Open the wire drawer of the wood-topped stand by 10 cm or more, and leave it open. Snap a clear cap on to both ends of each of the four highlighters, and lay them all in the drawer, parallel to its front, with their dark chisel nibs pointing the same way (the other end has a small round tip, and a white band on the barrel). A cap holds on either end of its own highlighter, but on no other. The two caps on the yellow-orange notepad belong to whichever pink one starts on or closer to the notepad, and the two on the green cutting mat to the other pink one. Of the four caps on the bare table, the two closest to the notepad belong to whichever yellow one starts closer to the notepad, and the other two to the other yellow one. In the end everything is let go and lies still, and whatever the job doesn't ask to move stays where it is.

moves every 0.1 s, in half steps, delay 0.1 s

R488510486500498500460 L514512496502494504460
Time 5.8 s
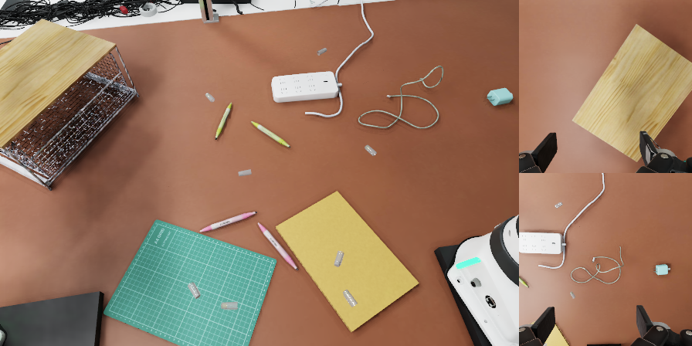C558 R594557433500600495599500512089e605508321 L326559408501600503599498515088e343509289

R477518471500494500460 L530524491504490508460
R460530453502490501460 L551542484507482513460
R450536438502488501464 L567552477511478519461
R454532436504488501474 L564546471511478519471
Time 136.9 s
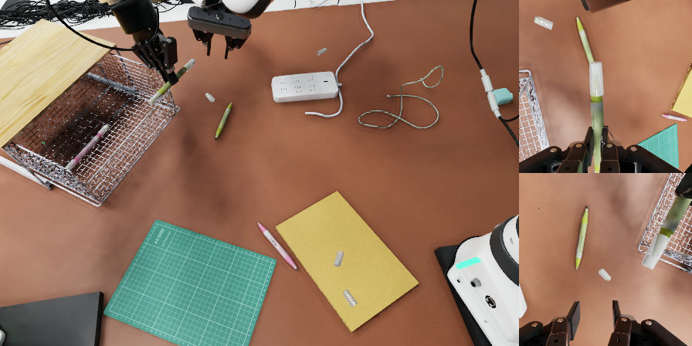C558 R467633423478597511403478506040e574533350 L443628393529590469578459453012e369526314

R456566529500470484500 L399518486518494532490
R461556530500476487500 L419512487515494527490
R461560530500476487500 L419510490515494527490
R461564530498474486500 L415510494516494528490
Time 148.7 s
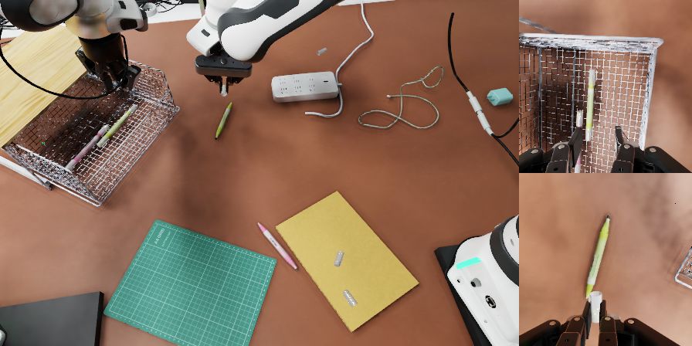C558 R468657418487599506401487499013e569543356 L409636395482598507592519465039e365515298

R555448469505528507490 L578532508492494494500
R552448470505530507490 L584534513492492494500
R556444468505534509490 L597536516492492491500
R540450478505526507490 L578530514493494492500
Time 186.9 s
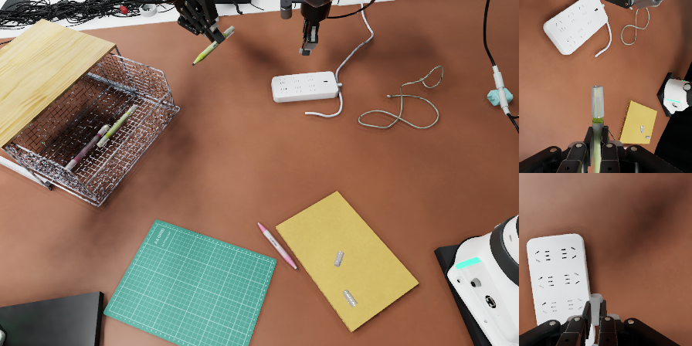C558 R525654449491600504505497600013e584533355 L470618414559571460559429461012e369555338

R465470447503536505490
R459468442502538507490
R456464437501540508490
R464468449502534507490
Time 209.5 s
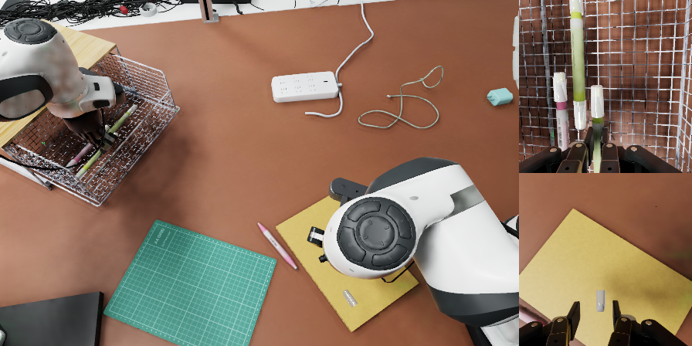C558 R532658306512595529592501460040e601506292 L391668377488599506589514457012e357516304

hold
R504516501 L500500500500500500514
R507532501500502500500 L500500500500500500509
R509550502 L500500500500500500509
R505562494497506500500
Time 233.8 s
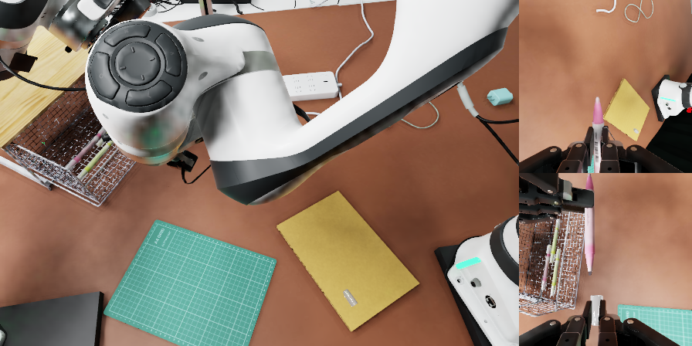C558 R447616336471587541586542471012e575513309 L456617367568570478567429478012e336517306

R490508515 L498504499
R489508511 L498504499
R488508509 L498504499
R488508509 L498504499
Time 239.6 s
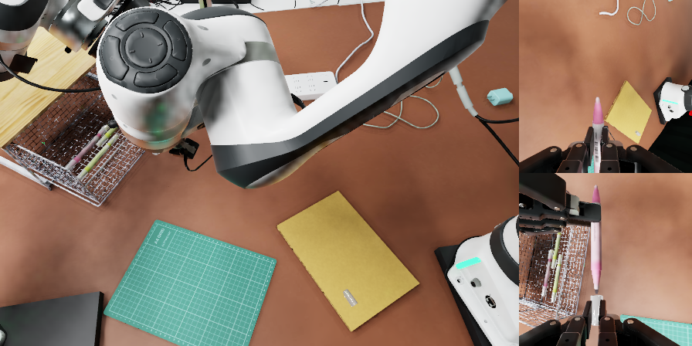C558 R447617343471586541587542473012e574514311 L455618368567571480568430478012e336517305

R512506540 L504498495
R506504525 L503494502
R504502521 L502494497
R507502526 L501494493
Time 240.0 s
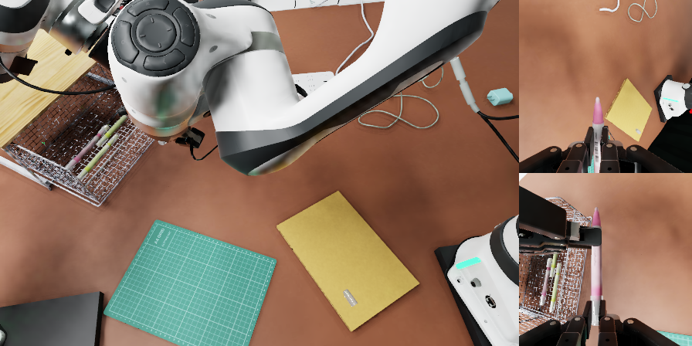C558 R449617348472586542587541473012e575513312 L455618367567571479568430479012e336517305

R507502526 L499494492
R509502530 L498494486
R511504534 L497496478
R513506538 L497498472
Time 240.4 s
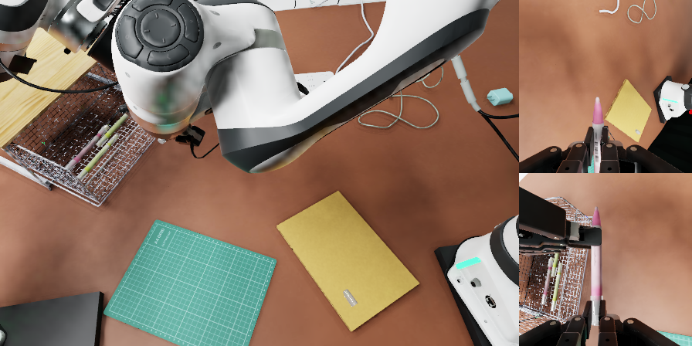C558 R449617349471586541587542474012e576513312 L455617368567571480568430479012e336517305

R515508540 L496502466
R516512541500506497490 L497504465
R516512541501506496490 L499506466
R518514542501506496490 L500508467
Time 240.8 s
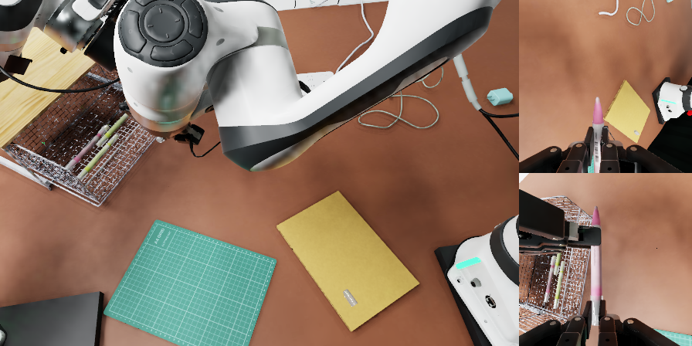C558 R448616348469586541587543475012e576513312 L454617367568571481567429479012e335516304

R519514543501508496490 L502508468
R519514543501508496490 L502508468
R518514545501508496490 L502506468
R518512545501508496490 L502506468
R518512545501508496490 L501506470
R522512550501508496490 L500508464
R522514556501508496490 L498508458
R522514556502508494490 L498508458
R526514561501508493490 L497508452496506502490
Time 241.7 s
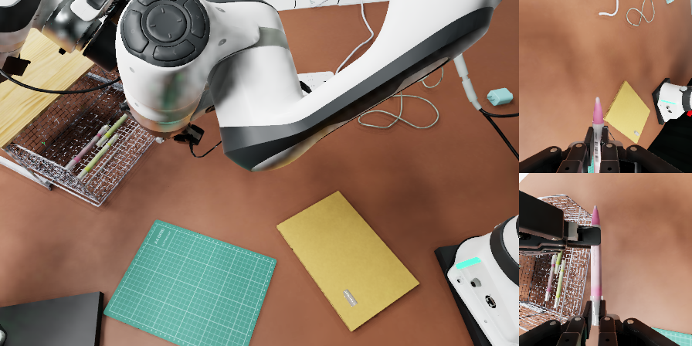C558 R448616348469586540587543475012e576513312 L454616367568571481567429479012e334516303

R528514568501508493490 L498510448496506502490
R528516568501510493490 L498510448496506502490
R529516569501510493490 L500512449496508502490
R531518568502512491490 L503514448494508501490
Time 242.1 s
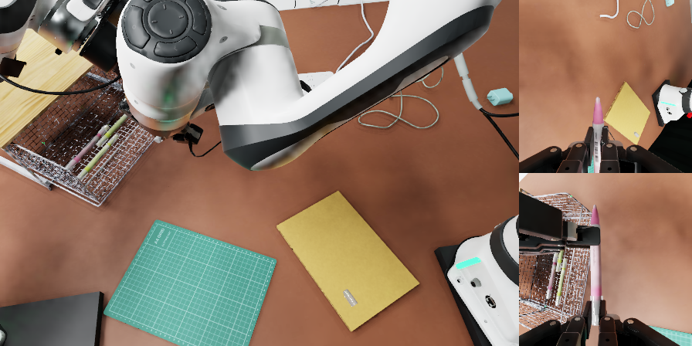C558 R447615348468586540587544476012e576513312 L453616367569571483568429480012e334515302

R532518569502512491490 L503514448494510501490
R532518569503512492490 L503514448494510501490
R532518569503512492490 L503514448494510501490
R532518569503512492490 L503514448494510501490
R532518569503512492490 L503514448494510501490
R530516552503512492490 L507514465494510501490
R530514536503512492490 L513514480494510501490
R529514525503512492490 L517514491494510501490
R524510514503512492490 L519510502494508501490
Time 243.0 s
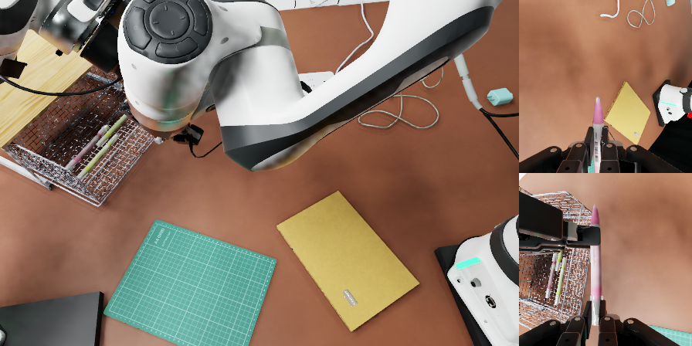C558 R448616348468586539587543476012e576513312 L453616367568571482568429480012e335515303

R522506515502512494528 L513504503496508499490
R516502515504510495528 L508500503497506500490
R513500513502510497527
R507498508502508497518 L497500510
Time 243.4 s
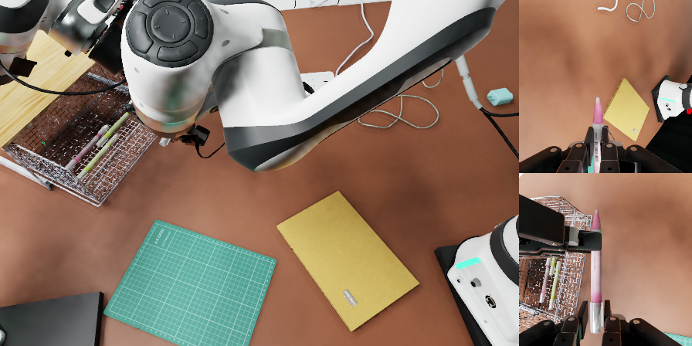C558 R450617349471587540587542474026e576513312 L456617366568570479567429480012e336516305

R503496502501506498509 L493502515
R500496500501506498500 L492502517
R498494499 L493502515
R497494498 L494502511
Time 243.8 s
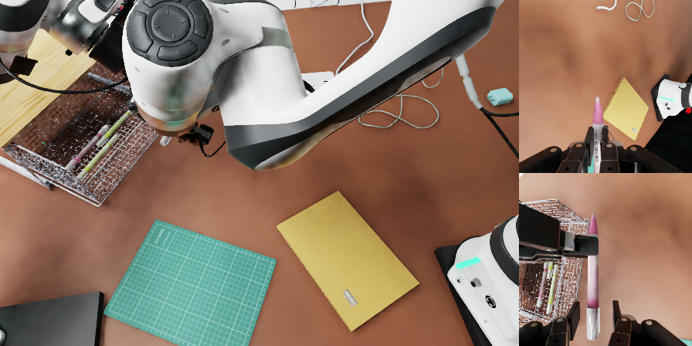C558 R451618350472587541587541473040e577513312 L456617366568570478567429480012e337516305

R494494498 L498502506
R493496499
R494498501
R496502502
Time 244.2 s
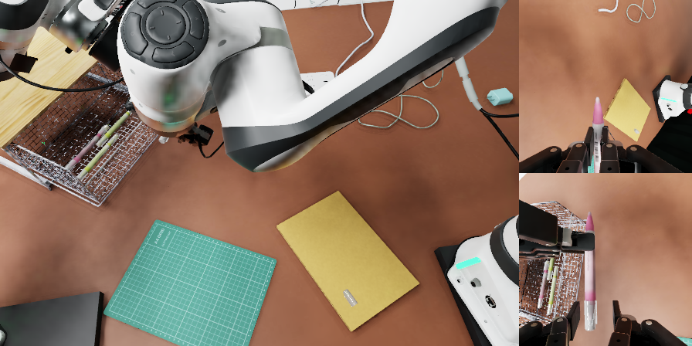C558 R451617349473587542587541472040e577513311 L455617367567571479567429479012e337517305

R500486490
R505472478
R526466457495492493500
R548466439491486485500
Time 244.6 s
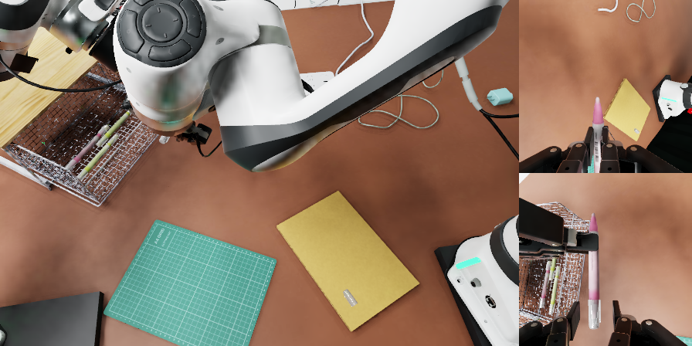C558 R451615349473586542587541472040e577512310 L456617367567571479567429479012e337517306

R554474441491482485500
R570498443491478483500
R582520445489472479500
R591536447487470477500
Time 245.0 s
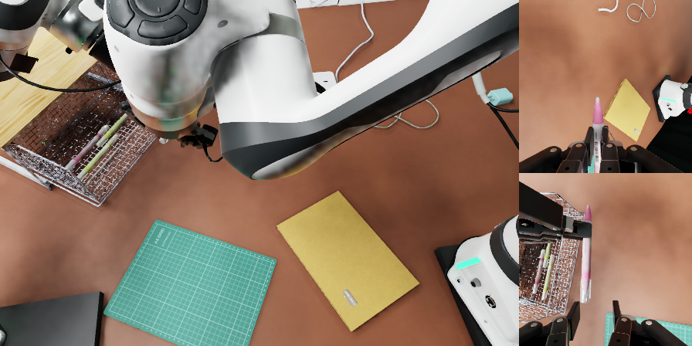C558 R456611341476590537591534477040e582510306 L456617367567571479568429479012e337517306

R593544446487466477500
R595544448487464477500
R584538452488466480500
R584538452489462481500
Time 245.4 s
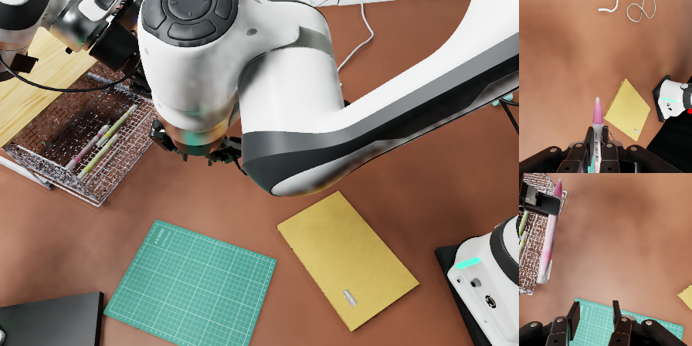C558 R467617333482594528597522489040e587508303 L456617367567571479568429479012e337517306

R587538451488458480500
R574530461490466484500
R577532461490462484500
R579534461490456484500
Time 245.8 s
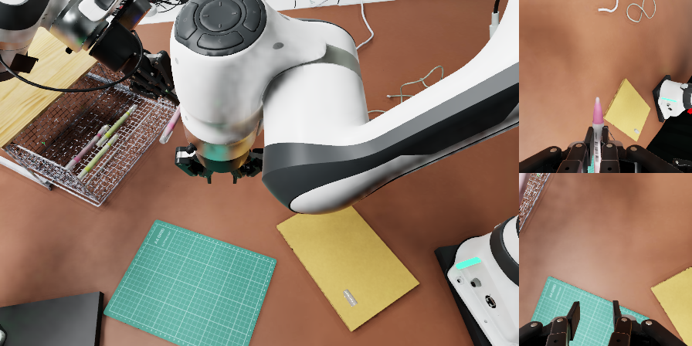C558 R477623327487597520599513505040e591507300 L456617367567571479568429479012e337517306

R585538457488450483500
R586538456487446484500
R582536458487446484500
R579534461486444486500
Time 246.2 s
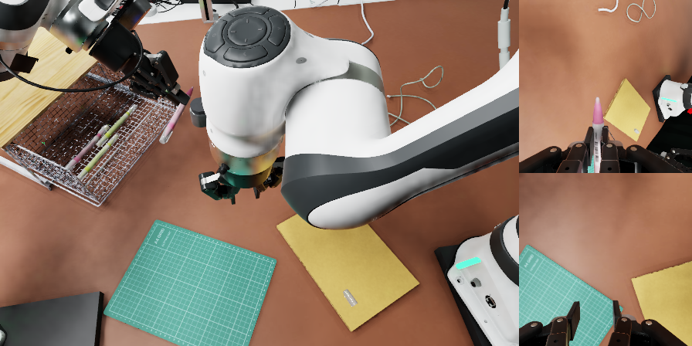C558 R486628320492599511596505527040e595506298 L456617367567571479568429479012e337517306

R575532463486444489500
R573530463486444489500
R570530466486444492500
R567528467487442494500
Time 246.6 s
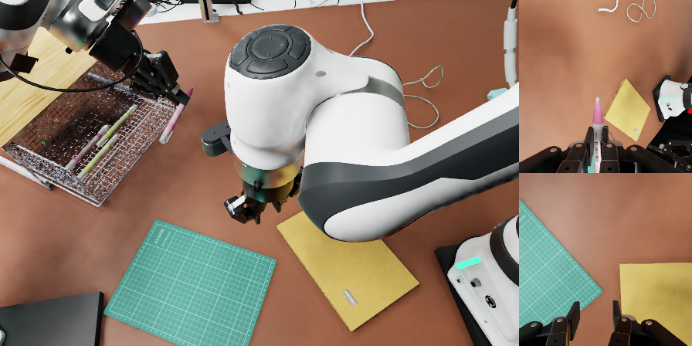C558 R496634314497600503585500552040e598506297 L456617367567571479568429479012e337517306

R563528468485442496500
R562526470485442496500
R558524472487444497500
R555522472486444499500
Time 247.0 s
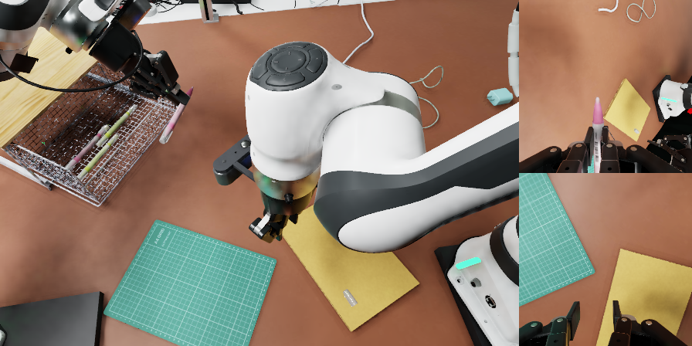C558 R503638309501600497570501572040e600506297 L456617367567571479568429479012e337517306

R554522474486444499500
R554522474484444500500
R553520475486444502500
R551518477485444503500
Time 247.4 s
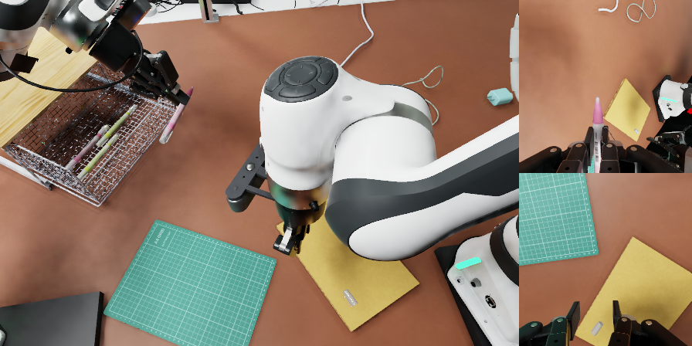C558 R510642304506599491544506589040e601506297 L456617367567571479568429479012e337517306

R550518478483444505500
R547516479483444505500
R546516480483444505500
R545516479484444508500
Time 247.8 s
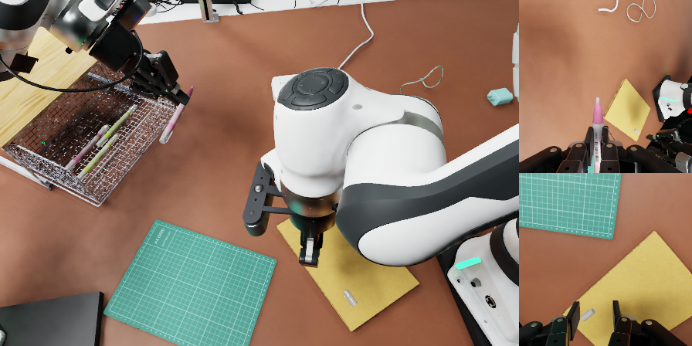C558 R516645301509599486518513598040e602506298 L456617367567571479568429479012e337517306

R543514481484444508500
R542514482483444509500
R541514484484444510500
R541512484484444510500
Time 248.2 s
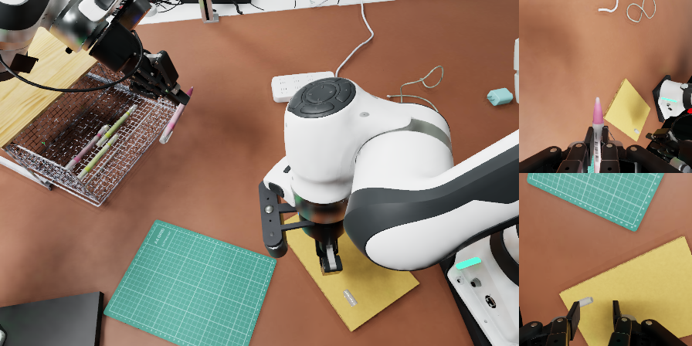C558 R521648298512597481490520597040e603505298 L455617367567571479568429479012e337517306

R539512483483446512500
R536512483483446512500
R536512483482446514500
R535514484482446514500
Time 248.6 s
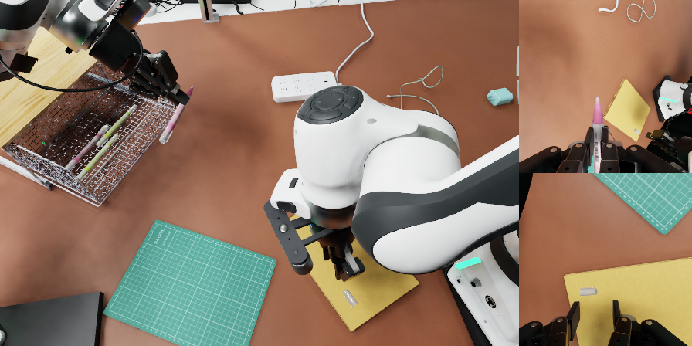C558 R526650295515596478463526589040e604505299 L455617367567571479568429479012e337517306

R526508490481422521500e515500494
R517504495479398529500e515500497
R507500501477380535500
R505498504476370540500
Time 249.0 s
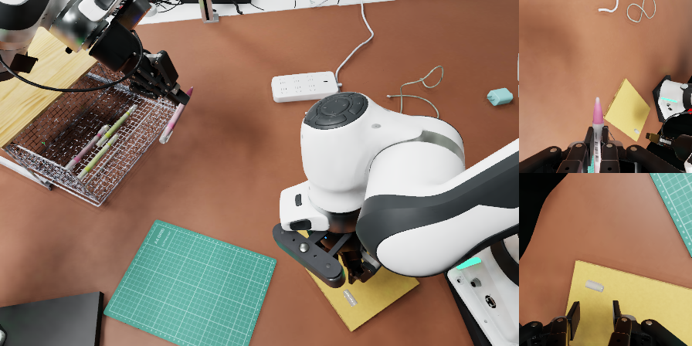C558 R530652293517595475428530563040e604505300 L455617367567571479568429479012e337517306

R503498505476368540500
R503500505476366540500
R512504501478388534500
R520510498482412529500
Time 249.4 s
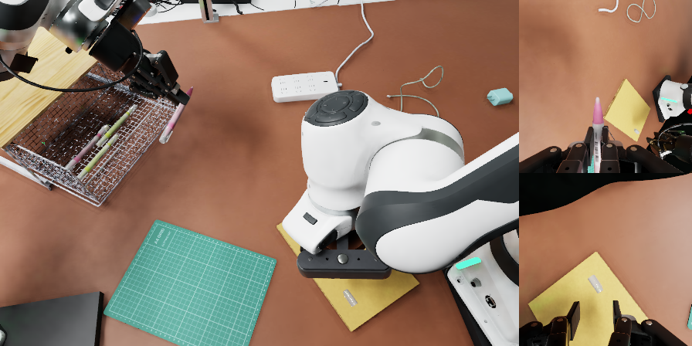C558 R530651292518595474402519501040e604505301 L455617367567571479568429479012e337517306

R524516496484430523500
R525518494484442520500
R517514495489460517500
R511516499490470515500
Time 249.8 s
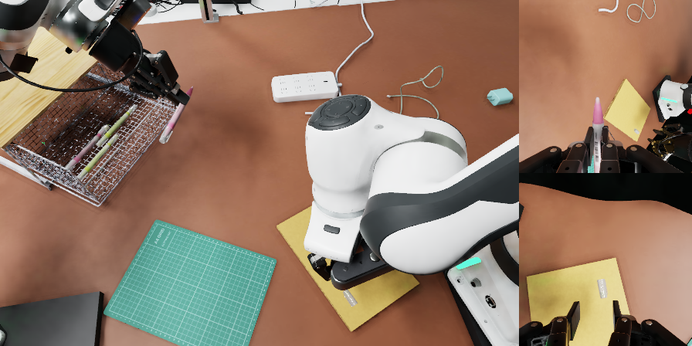C558 R533653291520594473406510467040e604505301 L455617367567571479568429479012e337517306

R507518498492476514500
R507520498492478514500
R504520501493482512500
R502524504495490509500
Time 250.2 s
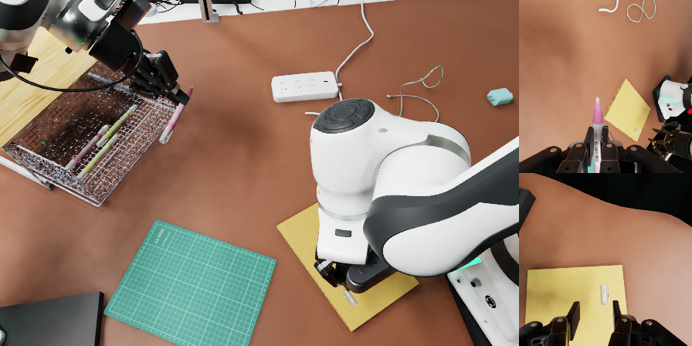C558 R535654290521594471412505453040e604505302 L455617367567571479568429479012e337517306

R499528504497494508500
R498524506499498507500
R497522508499498507500
R497516508499500507500
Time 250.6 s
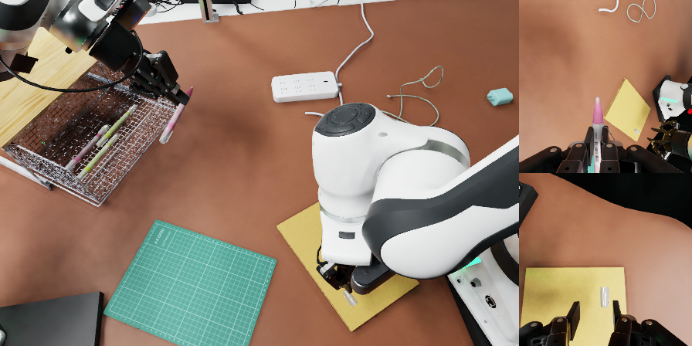C558 R536656290521593471414503449040e602506302 L455618367567571479568429479012e337517306

R497512508499500507500
R497512508
R497512508
R499510504
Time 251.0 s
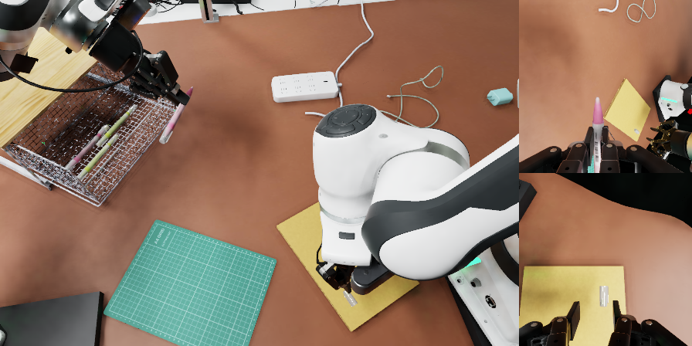C558 R536657290519594471414502449040e602506302 L455618367567571479568429479012e337517306

R499506504
R500504503
hold
hold
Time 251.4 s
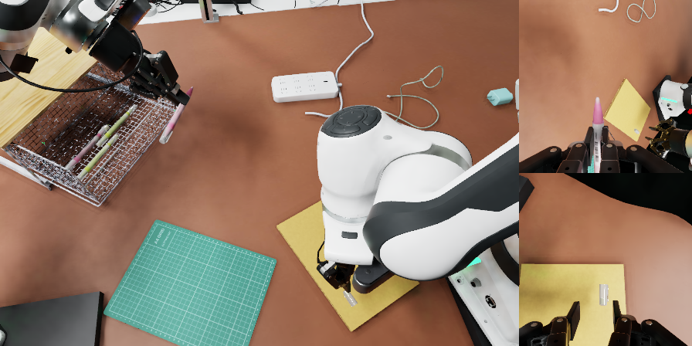C558 R536658290518594471414500449040e601506302 L455618367567571479568429479012e337517306

hold
hold
R499514492
R501528483498502499500
R501544476500504497500
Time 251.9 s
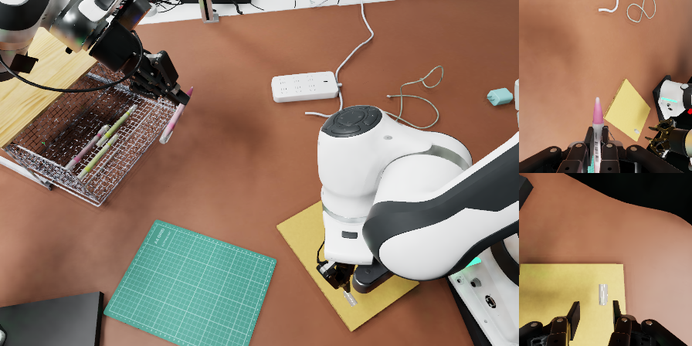C558 R535658290517594470414500449040e601506302 L455617367567571479568429479012e337517306

R501552473
R501552473
R501548480501500498500
R496540486
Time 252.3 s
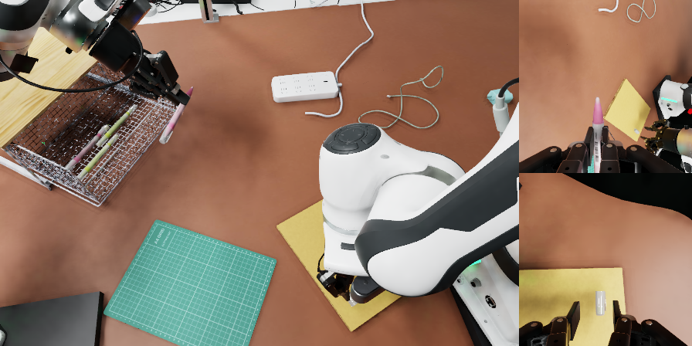C558 R536665288517594469413500451040e593507301 L455617367567571479568429479012e337517305

R493532489
R490526490
R487522490
R487520490
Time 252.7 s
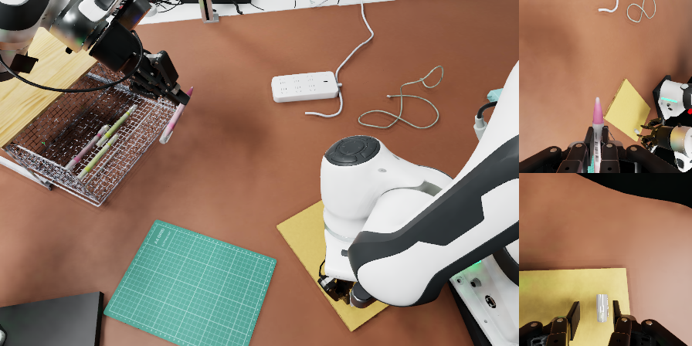C558 R537670287517594470412500452040e587508300 L455617367567571479568429479012e337517305

R487516490
R489514489
R489512489
R489508489
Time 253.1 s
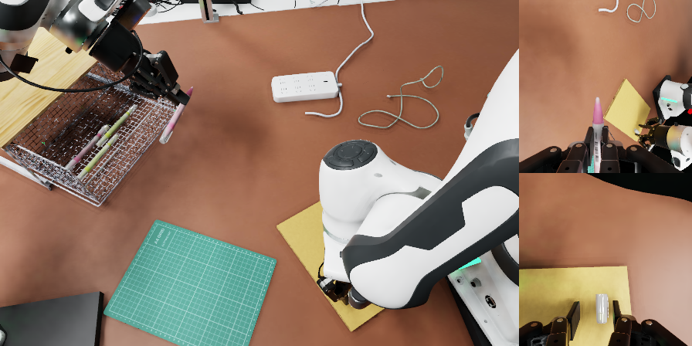C558 R537672287517594470412500452040e584509299 L455617367567571479568429479012e337517305

R489504489
R489502489
R487500487
R490500490
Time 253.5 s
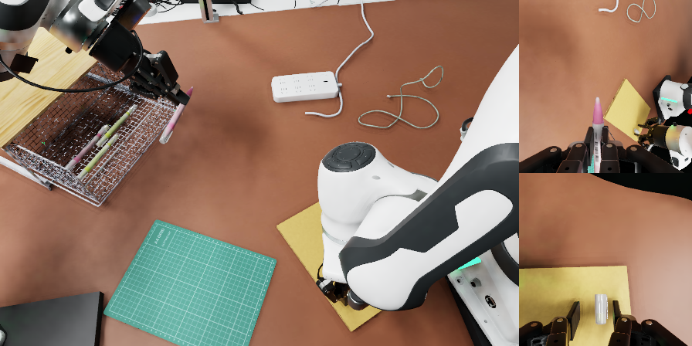C558 R537673287517594470413500451040e583509299 L455617367567571479568429479012e337517305

R493502492
R498502496
hold
hold
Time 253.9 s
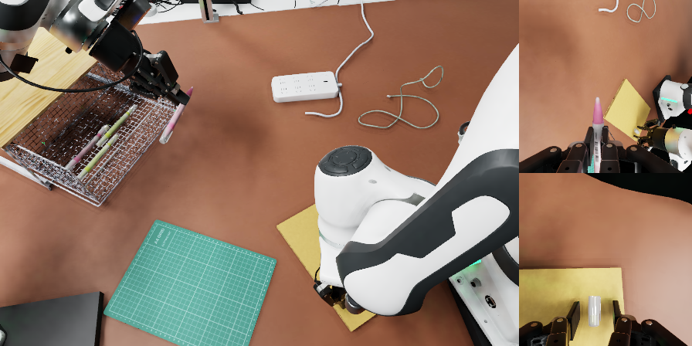C558 R535673286517594470413500451040e582510299 L455617367567571479568429479012e337517305

hold
hold
hold
R500498500500502500460
R500498500500502500460
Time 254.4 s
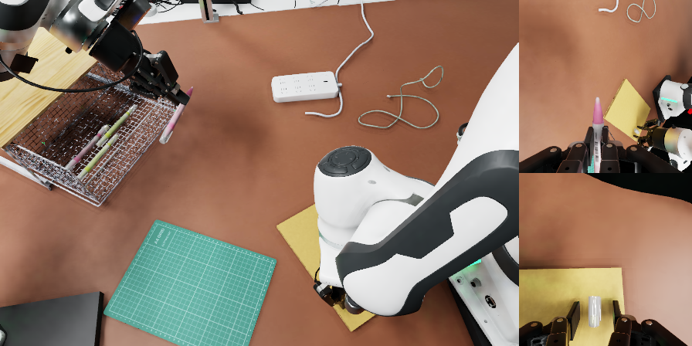C558 R536673286517594470413500451039e581510298 L455617367567571479568429479012e337517305

R500498500500502500463
R502498501500500500473
R502498501500500500483
R502498501500500500488
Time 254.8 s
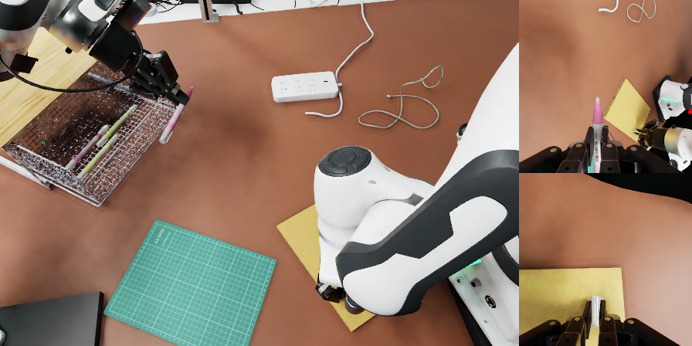C558 R536673286517594470413500451013e582510298 L455617367567571479568429479012e337517305

R502498501500500500488
R502498501500500500488
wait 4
R502478501
R502458501
R490426513502506501490
R483402525502510504490
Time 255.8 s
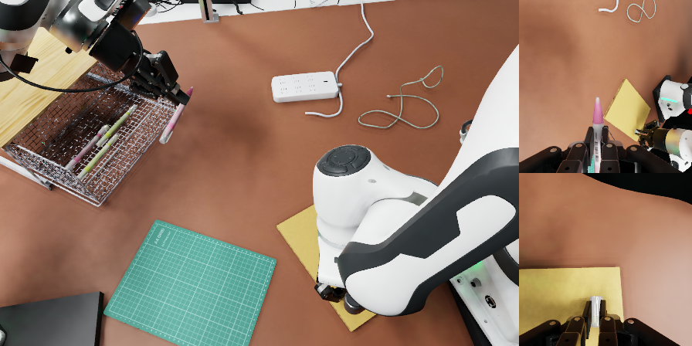C558 R535671286517594470413501451013e584509299 L455617367567571479568429479012e337517305

R472404545501514508490
R466416560501516511490
R462434567503518510490
R476458553501512506490
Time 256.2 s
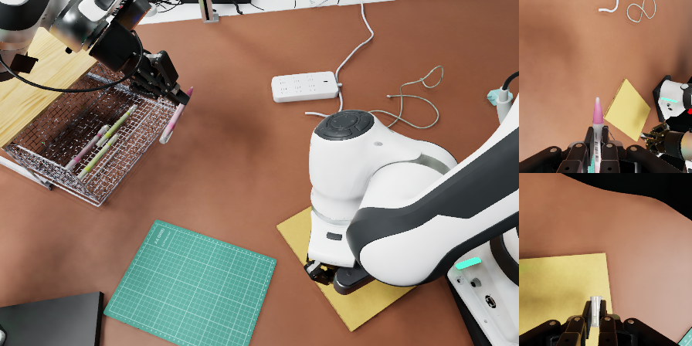C558 R528659292511595471410497457013e596506302 L455617367567571479568429479012e337517305

R471468553502512504490
R460472557502512504490
R448472569502514504490
R457476558500510503490
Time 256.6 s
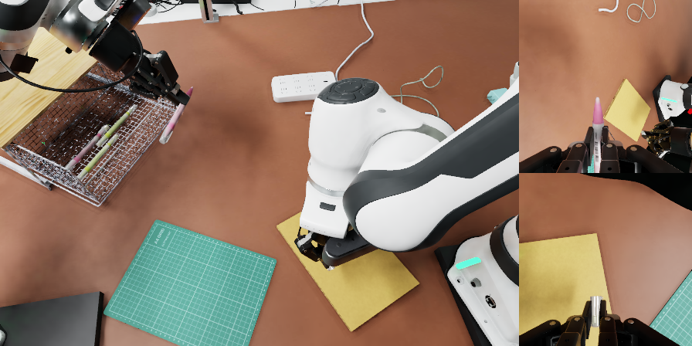C558 R523654300504596471407494464013e601506303 L455617367567571479568429479012e337517305

R456478562500512503490
R455478566500512503490
R450478576502512504490
R462484564502510501490
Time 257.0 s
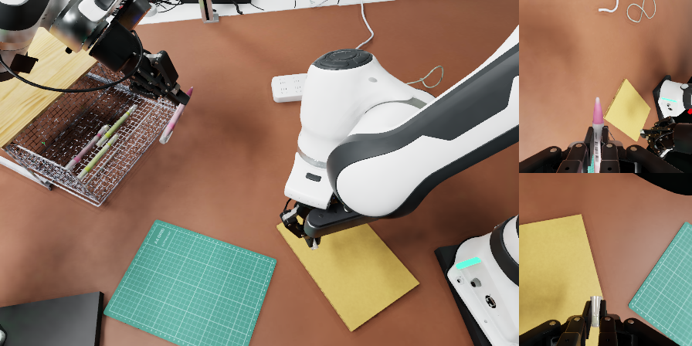C558 R516650309498596472405489471013e601506304 L455617367567571479568429479012e337517305

R464484568502510501490
R463484573502510501490
R460480583500512503490
R468486569500508500490
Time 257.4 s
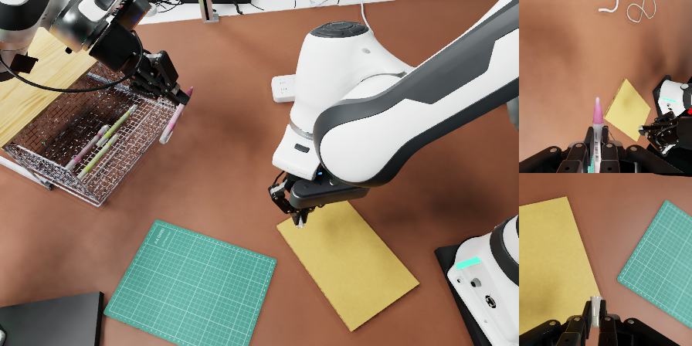C558 R510646319492596473403486478013e600506305 L455617367567571479568429479012e337517305

R469484572499508502490
R468482576499508502490
R466478585499510504490
R473484570499506502490
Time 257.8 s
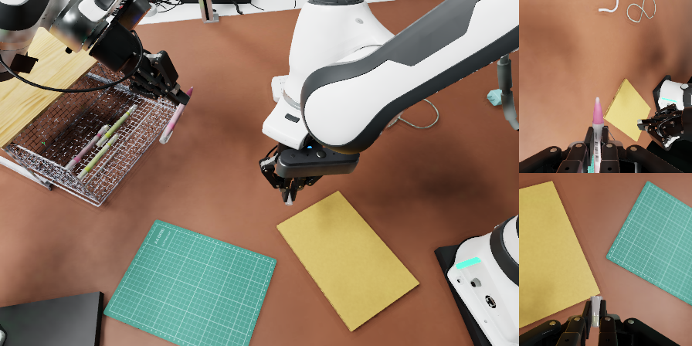C558 R505642329487596474402483486013e599506307 L455617367567571479568429479012e337517305

R469484572498506503490
R463484573496506505490
R457482581498508506490
R464488565496506505490
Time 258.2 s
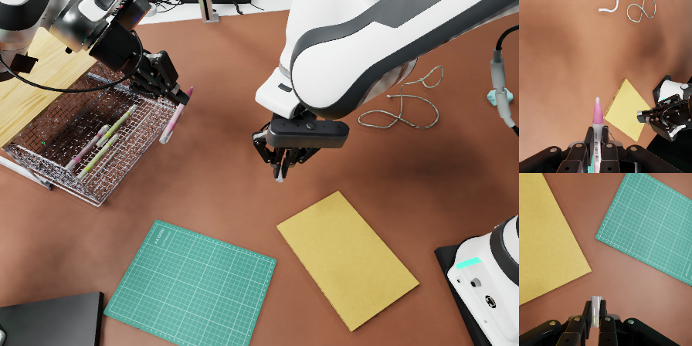C558 R501637339482595475402480492013e598506308 L455617367567571479568429479012e337517305

R459488567496508505490
R454486571496508505490
R448482579497510508490
R458488566496506505490
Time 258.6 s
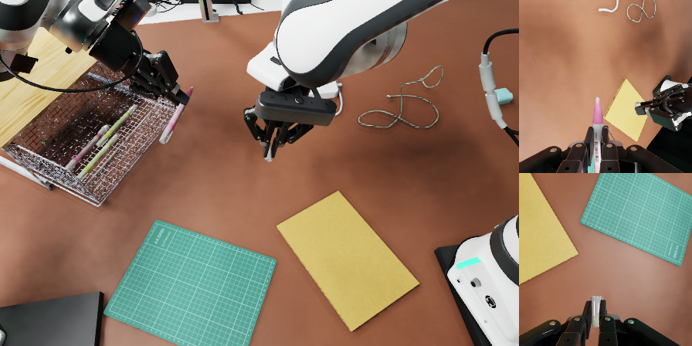C558 R496634349477594476403476499013e595507310 L455617367567571479568429479012e337517305

R457490568496506505490
R451488571495506506490
R445484579494508508490
R454490565495506506490
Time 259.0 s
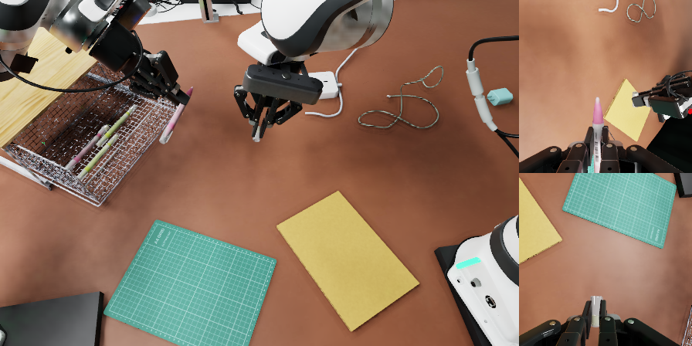C558 R490630359471593477404472506013e591508311 L455617367567571479568429479012e337517305

R453490570496506505490
R449490572495508506490
R442486579497508508490
R452492567495506506490
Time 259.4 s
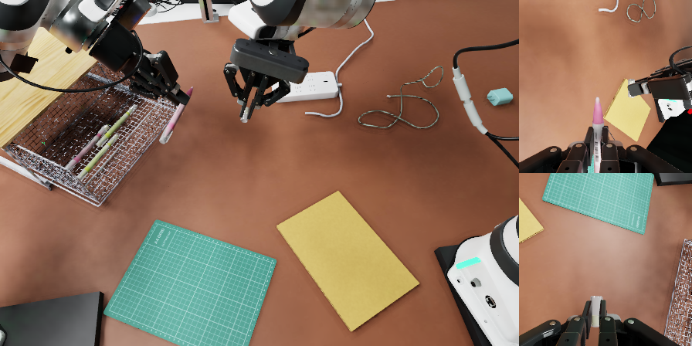C558 R484626368466591478406468513013e586510314 L455617367567571479568429479012e337517305

R450492570495506506490
R447490573495506506490
R441486581495508509490
R437484586495510509490
